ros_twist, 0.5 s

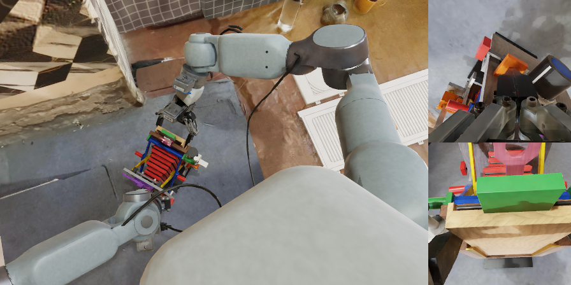R 421 -22 234, -33 60 -73, 87 49 1, 95. L 289 97 184, 22 -14 -97, 48 88 -2, 0. Camera 98 18 1202, 25 -15 -96, -52 -85 0

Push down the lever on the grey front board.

right_twist: {linear: {x: 0.000, y: 0.000, z: 0.000}, angular: {x: 0.00, y: 0.00, z: 0.00}}
right_gripper: {position: 0.083}
left_twist: {linear: {x: -0.002, y: 0.000, z: 0.066}, angular: {x: 0.00, y: 0.00, z: 0.00}}
left_gripper: {position: 0.000}
